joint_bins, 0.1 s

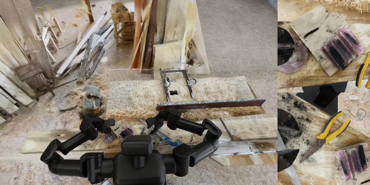R joints -58 -62 70 -132 -12 40 66, 321 -109 62, -13 41 -90, 93 36 3, 39. L joints -30 74 -39 -142 1 58 -72, 329 236 78, 4 -25 -97, -100 1 -4, 5. Camera -144 -16 1317, 56 -1 -83, -6 -100 -3

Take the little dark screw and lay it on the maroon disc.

127 129 131 129 131 128 130 96 127 128 125 129 124 128 127 0
